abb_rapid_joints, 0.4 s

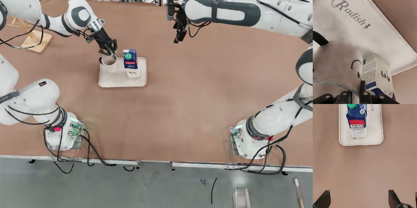R joints 33 -2 10 -116 14 124 -55, 398 -84 335, -1 26 -97, 100 5 1, 85. L joints 39 24 -59 -131 -18 129 -57, 401 260 135, -40 -48 -78, 78 -63 -1, 8. Camera -274 -20 1086, 37 2 -93, 5 -100 0
T_ROB_R: MoveAbsJ [32.7,-1.9,10.2,-116.3,14.4,124.5,-55.5], vmax, fine, tool0;
T_ROB_R: g_MoveTo 84.7;
T_ROB_L: MoveAbsJ [39.2,24.4,-58.9,-130.8,-18.0,128.8,-57.4], vmax, fine, tool0;
T_ROB_L: g_MoveTo 7.8;

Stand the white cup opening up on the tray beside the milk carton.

T_ROB_R: MoveAbsJ [32.6,-2.5,10.1,-116.7,15.1,124.0,-56.2], vmax, fine, tool0;
T_ROB_R: g_MoveTo 85.0;
T_ROB_L: MoveAbsJ [37.8,23.9,-57.7,-131.9,-14.3,129.8,-60.5], vmax, fine, tool0;
T_ROB_L: g_MoveTo 0.2;
